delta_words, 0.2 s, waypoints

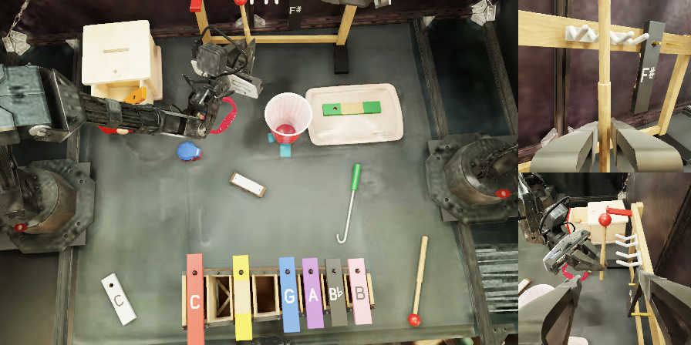R 108 554 510, -94 35 -6, -7 -1 100, 60. L -31 707 493, 48 3 88, 87 -12 -47, 9. Camera 854, -1 96 28, 100 1 0

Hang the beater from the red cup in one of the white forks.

R right 0 tipaway 0 open 1 L left 1 down 8 away 7 tipaway 3 cw 1 tipleft 3 close 9
